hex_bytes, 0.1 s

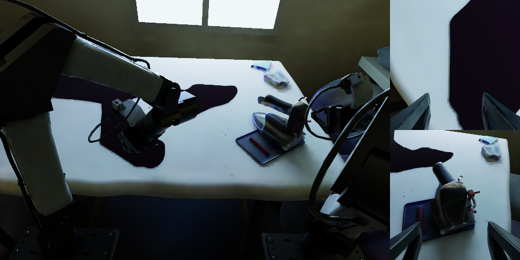R 357 349 496, -26 45 85, 95 -3 31, 71. L -164 451 478, -53 77 36, 57 1 82, 54. Camera 542, 2 64 77, 100 -2 0

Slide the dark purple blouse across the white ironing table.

7FB7FC814800800800456800800800800800800746
